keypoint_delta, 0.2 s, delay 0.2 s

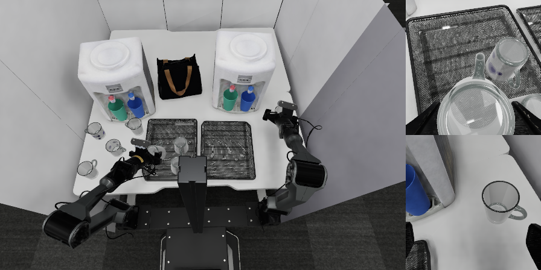R 365 893 589, 12 63 77, 97 11 -24, 99. L -213 928 404, 28 72 63, 95 -10 -30, 61. Camera 1091, 1 88 47, 100 -1 0

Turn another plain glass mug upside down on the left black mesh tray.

R584516567448552421464525503 L505514512451548444536532439
